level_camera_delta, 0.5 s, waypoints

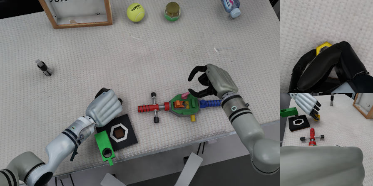R 161 686 261, -86 51 6, 6 -1 100, 25, tips -16 97 110, -32 119 134, -29 87 77, -41 86 60, -60 81 54. L -114 754 218, -13 96 24, 88 0 48, 37, tips 18 92 115, 42 122 139, 36 84 80, 49 85 63, 64 81 53. Camera 770, 0 95 32, 100 0 0

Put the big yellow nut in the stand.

R442499491503471492516t499498503i500504501 L501492497500500499520t501497504i500506501l500500500
